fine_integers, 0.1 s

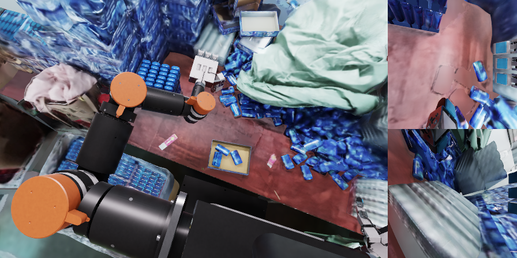R 279 -477 146, 79 1 -61, -32 86 -40, 141, tips -101 -34 149, -164 -200 127, -134 -219 125, -105 -237 123. L 622 250 75, -1 10 -100, 82 56 5, 103, tips -103 47 144, -134 170 142, -105 186 141, -73 196 139. Camera 85 158 939, 31 10 -95, 30 -95 0
27901,-47655,14559,-6014,21578,-2831,14150,-10136,-3360,14946,-16378,-20024,12693,-13446,-21852,12474,-10537,-23688,12284,62194,24989,7485,-14377,-27293,-1236,10330,-10274,4746,14397,-13414,17004,14213,-10515,18613,14113,-7264,19559,13921

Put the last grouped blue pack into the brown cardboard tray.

27901,-47655,14559,-6014,21578,-2831,14152,-10162,-3361,14945,-16378,-20024,12693,-13450,-21858,12470,-10537,-23688,12284,63965,26269,6901,-12746,-27293,-1382,10683,-10245,4800,14380,-13377,16946,14224,-10483,18560,14122,-7232,19501,13926
